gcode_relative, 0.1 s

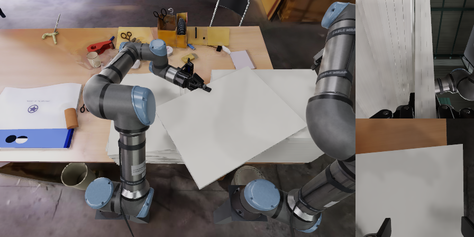R 482 -616 393, 1 21 -98, -5 -98 -21, 88. L 433 -128 315, -54 -84 0, 1 0 100, 24. Camera -153 -11 1030, 52 3 -85, 1 -100 -2

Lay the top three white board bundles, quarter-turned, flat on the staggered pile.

T2 G91 G1 X0.0 Y0.0 Z0.0 A0.0 B0.0 C0.0 S0.1
